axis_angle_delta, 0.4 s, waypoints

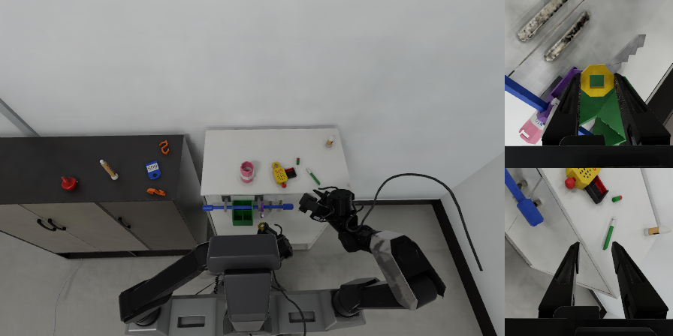R 313 -237 103, 78 26 -57, 62 -49 61, 36. L 268 -69 -75, 80 -6 -59, -42 64 -64, 33. Camera -81 -7 958, 52 -3 -86, -4 -100 1

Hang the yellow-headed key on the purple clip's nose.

right position: 0.0 0.0 0.0; rotation: -0.69 -0.68 0.27 0.2; gripper: 3.7
left position: 2.3 0.1 0.6; rotation: 0.56 0.05 0.83 0.3; gripper: 0.0
